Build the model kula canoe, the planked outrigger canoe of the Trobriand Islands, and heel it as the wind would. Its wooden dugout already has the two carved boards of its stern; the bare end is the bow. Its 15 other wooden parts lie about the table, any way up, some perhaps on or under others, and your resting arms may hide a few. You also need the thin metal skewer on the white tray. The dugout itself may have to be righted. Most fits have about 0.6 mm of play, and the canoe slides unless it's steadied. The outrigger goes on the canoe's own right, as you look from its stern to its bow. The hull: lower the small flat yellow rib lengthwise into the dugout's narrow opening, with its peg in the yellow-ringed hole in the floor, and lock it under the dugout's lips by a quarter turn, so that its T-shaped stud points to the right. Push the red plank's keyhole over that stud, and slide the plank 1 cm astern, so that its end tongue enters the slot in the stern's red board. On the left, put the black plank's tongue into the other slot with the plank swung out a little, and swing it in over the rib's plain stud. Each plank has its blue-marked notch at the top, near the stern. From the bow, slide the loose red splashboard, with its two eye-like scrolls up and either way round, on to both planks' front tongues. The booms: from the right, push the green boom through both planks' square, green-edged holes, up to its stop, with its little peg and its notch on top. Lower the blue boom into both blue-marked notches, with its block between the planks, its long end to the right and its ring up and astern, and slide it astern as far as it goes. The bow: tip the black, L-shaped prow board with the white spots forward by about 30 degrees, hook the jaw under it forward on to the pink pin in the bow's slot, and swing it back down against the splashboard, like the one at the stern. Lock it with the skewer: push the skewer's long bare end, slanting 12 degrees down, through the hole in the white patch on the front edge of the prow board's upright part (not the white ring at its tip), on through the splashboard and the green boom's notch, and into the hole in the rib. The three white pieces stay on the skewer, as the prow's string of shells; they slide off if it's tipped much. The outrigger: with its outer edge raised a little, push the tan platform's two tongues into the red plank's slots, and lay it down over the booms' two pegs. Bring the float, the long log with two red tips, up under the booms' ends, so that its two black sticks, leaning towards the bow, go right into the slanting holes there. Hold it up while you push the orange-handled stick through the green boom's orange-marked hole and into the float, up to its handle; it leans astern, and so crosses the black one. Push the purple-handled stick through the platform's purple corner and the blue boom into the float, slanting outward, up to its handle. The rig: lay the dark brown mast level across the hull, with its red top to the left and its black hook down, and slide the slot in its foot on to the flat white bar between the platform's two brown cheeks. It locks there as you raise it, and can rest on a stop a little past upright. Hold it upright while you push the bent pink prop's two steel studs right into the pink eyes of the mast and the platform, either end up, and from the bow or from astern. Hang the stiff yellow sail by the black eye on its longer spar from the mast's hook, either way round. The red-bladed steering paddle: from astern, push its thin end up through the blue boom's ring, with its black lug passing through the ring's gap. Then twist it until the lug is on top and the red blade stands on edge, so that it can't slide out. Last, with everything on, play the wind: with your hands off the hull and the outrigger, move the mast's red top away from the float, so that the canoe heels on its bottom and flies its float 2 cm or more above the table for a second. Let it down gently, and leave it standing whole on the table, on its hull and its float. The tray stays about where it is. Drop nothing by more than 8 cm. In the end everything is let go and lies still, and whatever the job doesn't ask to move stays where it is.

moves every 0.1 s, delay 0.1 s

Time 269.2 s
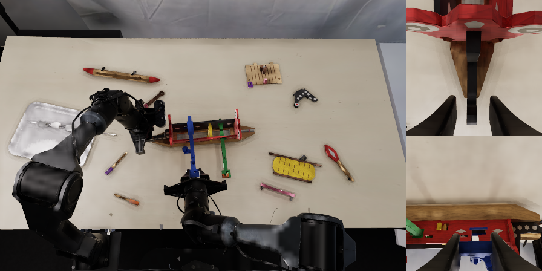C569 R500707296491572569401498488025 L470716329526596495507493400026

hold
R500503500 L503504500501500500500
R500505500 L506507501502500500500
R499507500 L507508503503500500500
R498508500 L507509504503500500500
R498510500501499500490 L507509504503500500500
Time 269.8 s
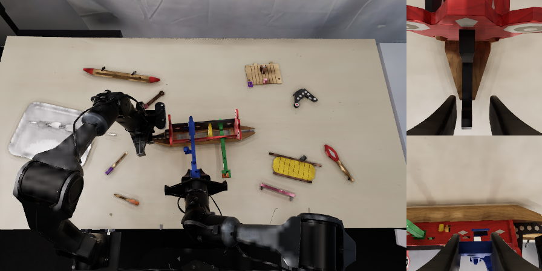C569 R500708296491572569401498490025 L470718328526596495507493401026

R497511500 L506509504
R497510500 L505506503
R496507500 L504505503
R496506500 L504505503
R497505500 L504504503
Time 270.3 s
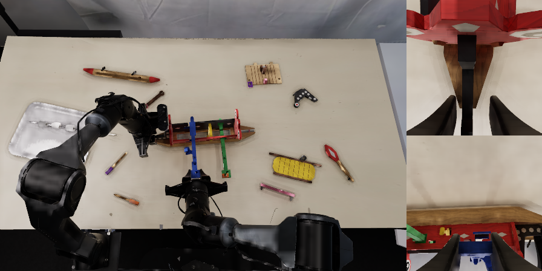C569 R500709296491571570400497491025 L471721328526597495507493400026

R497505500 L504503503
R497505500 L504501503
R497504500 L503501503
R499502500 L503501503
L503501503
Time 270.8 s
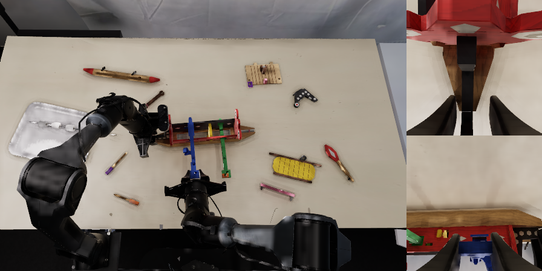C569 R500710296491571570401498489025 L471722328526597496507494400026

L503500502502500499474
L501500501501500499474
L501500501500500500489
L500500500500500500492
L500500500500500500492
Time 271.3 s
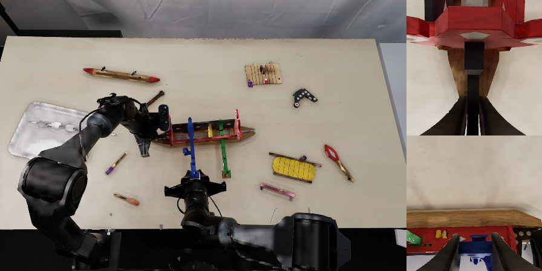C569 R500710296490571570401498489025 L472722329526596497507495400009

L500500500500500500492
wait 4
R500501500
R500502499
R500502499
R500503499
R500504499
R499504499
R499505499
R499505499
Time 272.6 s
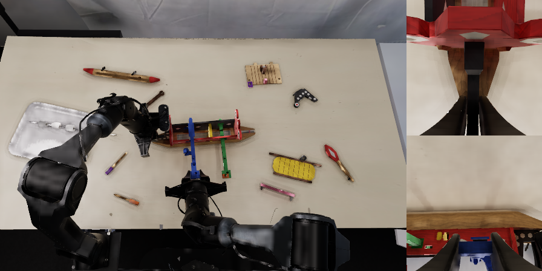C569 R500711296491571570401498489026 L472722329526596497507495400009

R499505499
R499504499
R499503499
R500502499
hold
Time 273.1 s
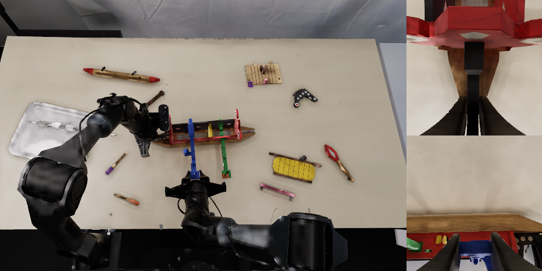C569 R500713296491571570401498489026 L472722329526596497507495400009

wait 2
R500504499
R500506500
R500508500
R500509500
R500509500499501500490
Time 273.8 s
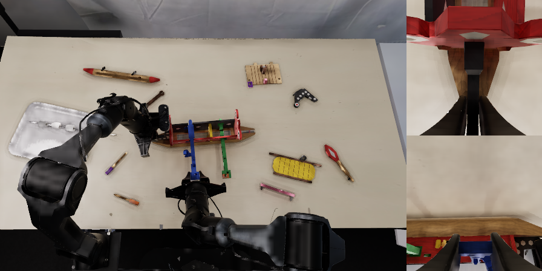C569 R500715296490571570401498489026 L472722329526596497507495400009

R500509500
R500506500
R500503501
hold
hold
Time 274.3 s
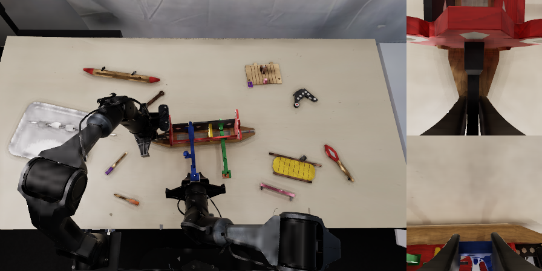C569 R500717296491572569401498489026 L472722329526596497507495400009

hold
R499500500
R497500499
R495500499
R493500498
R492500498499500500490
R490500498
R490500498
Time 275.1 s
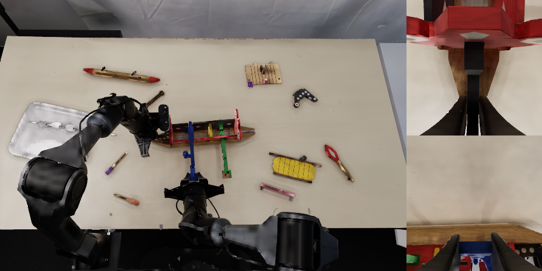C569 R499718296492571570400498491026 L472722329526596497507495400009

R489500498
R490500498499497500490
R491500498499497500490
R492500498499496500490
R492500498499496500490
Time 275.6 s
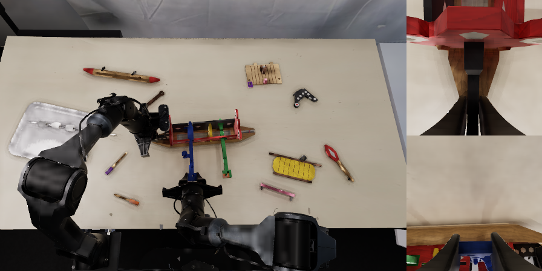C569 R498718296493571570400498492026 L472722329526596497507495400009

R492500498499497500490
R493500498499497500490
R494500499
R497500499
hold
hold
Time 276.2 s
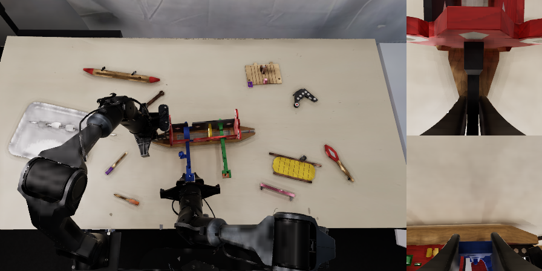C569 R496717296491572569401498489026 L472722329526596497507495400009

hold
R500500500500500500514 L500500499500500500514
R500500500500500500512 L500500499500500500513
R501500500500500500508 L500500500500500500509
R503498501
R503498501
R503498501
R502487511 L501485500
R502476521 L502471500
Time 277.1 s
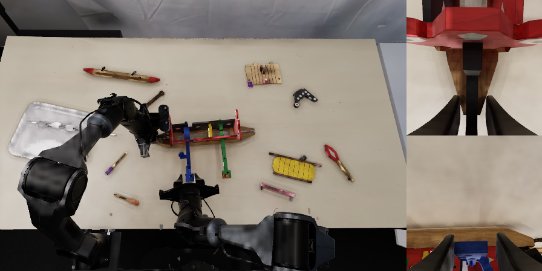C569 R495718295490573568401497488036 L472722328526596497507495400020

R509465533501506503500 L503460497500495493500
R517460540501511506500 L502457492500490488500
R528458544502516509500 L502458489500487483500
R535458545503519511500 L502461488500486481500
R541457543504520512500 L502462488500487480500
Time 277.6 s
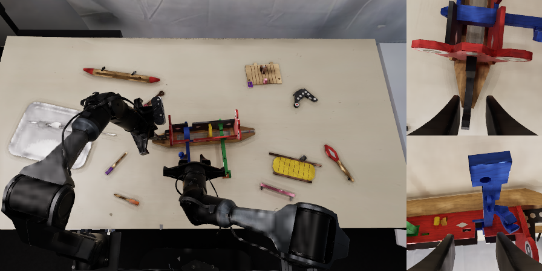C569 R501705309493571570400491499036 L474707327539592503517496402020

R545456541504520513500 L503461488501488480500
R548456538504520513506 L503460489502488480500
R550457535505520512506 L502459490503488480500
R546463528505517510500 L502464492503490482500
R541468522504515509500 L501468493503492485500
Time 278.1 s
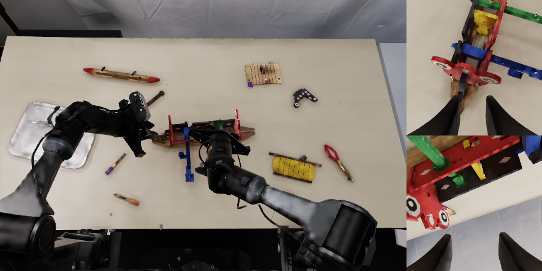C569 R519689325502567574407475526041 L474691324561578515534492406020

R538472519504513508500 L501472494503493486500
R527479513503510506500 L500479495502495490500
R528482514503510505500 L500479495503495490500
R532484517503511504500 L499477494504494490500
R537483520503512504500 L499474494504494488500
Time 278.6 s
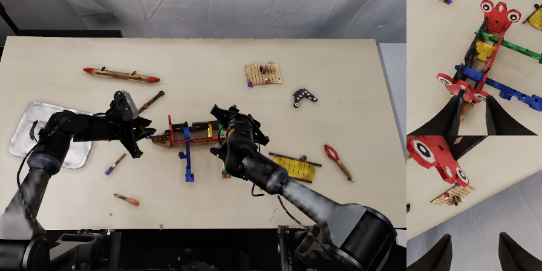C569 R533681332510564576415466540041 L474681323571566526543490410020

R528486515502509504500 L500479496503496491500
R526493518501508502500 L499478496504495490500
R528500522500508500500 L498476494505495489500
R531505527499509499500 L498473494506494488500
R522506521498507499500 L499479495504496491500
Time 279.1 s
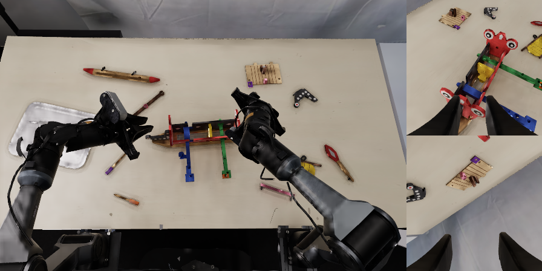C569 R547679340521564574422465552041 L473672322576554536550488414020

R518512522497505498500 L498479495504496491500
R517518524496504498500 L497477494505495490500
R521523527495504497500 L497474493506494489500
R515518521496503498500 L498479495505496491500
R516519520496503498505 L497479495505496491500
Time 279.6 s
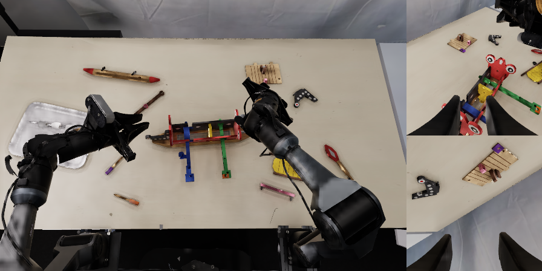C569 R556686349531567568425473560041 L471663321579541547555487418020

R518522521496503498505 L496477494506495490500
R522526523495504497500 L495474493507495489500
R517520518496502498500 L497478494506496491500
R519520517496502498500 L499487495504499495500
R522522518496502498500 L500493496502500498500
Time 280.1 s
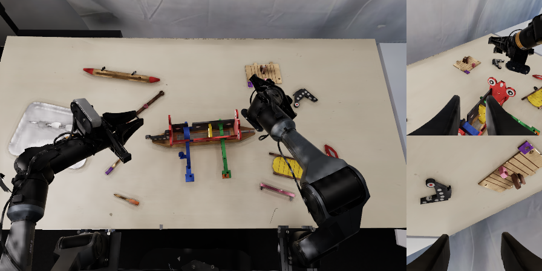C569 R564696356537570560427482566045 L469655320579528555560486421020

R526527520495503498500 L500496497
R520521515496502498500 L500497497
R520521514496502498500 L500497498
R522523514496502499500 L500497498
R526525515496503499500 L501498498
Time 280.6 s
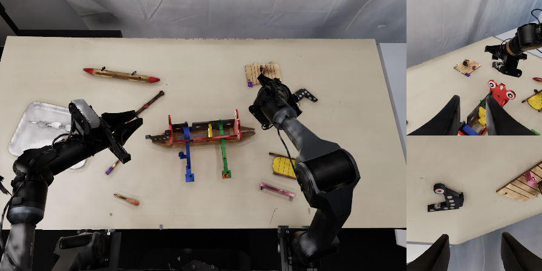C569 R573706361542574553430489571045 L469654319579526556561486422020

R522520512497502499500 L501498498
R519517510497501499500
R516515509498501499500
R515514508498501499500
R513512507
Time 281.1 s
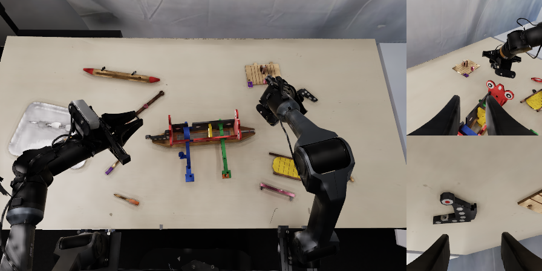C569 R581716364545576546433495574045 L469654319579526555560486421020

R511509506499500500500
R510506506
R508505506500500500500
R508505506
R507505506499500500500
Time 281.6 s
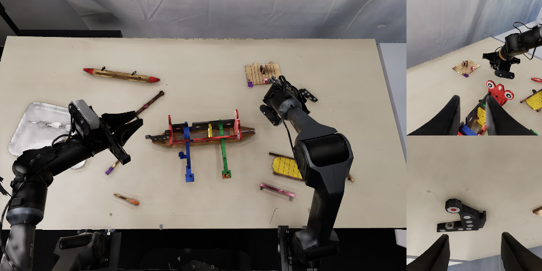C569 R584720365547577544434497575045 L469654319579526555560486421020

R508505505
R506503504
R504502503
R502501503
R501500503
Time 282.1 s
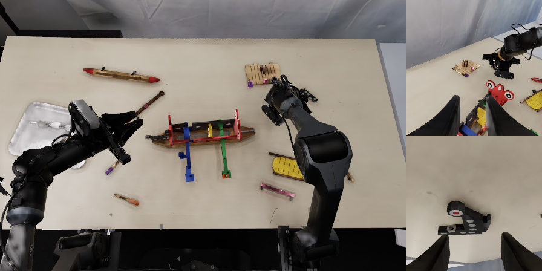C569 R586722365547577542434499575045 L469654319579526555560486421020

R502499503
R502499503
R501499503
R501499502
hold
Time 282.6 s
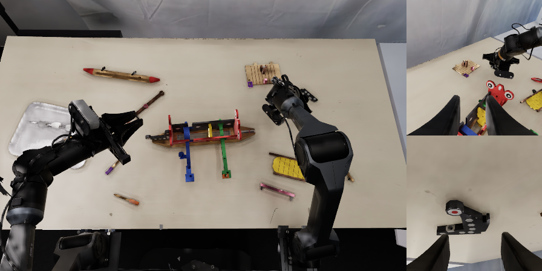C569 R587722366547577543434498575045 L469654319579526555560486421020

hold
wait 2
R505509505
R511517510
R510514508
R509513507
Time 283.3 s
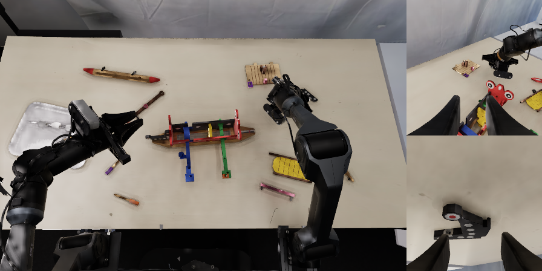C569 R589725368546578543434499575045 L469654319579526555560486421020

R508511508
R507509508
R506508506
R503504503
R501501502
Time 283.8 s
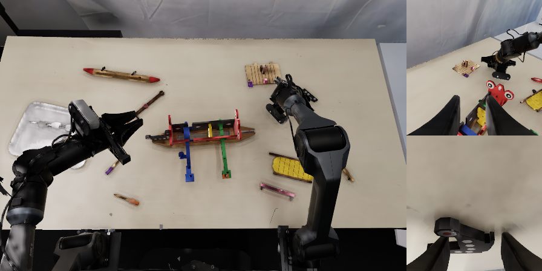C569 R592729370546578543433499574045 L469654319579526555560486421020

hold
hold
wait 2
R501501500501500500460
R501501500501500500460
R500501499500500500469
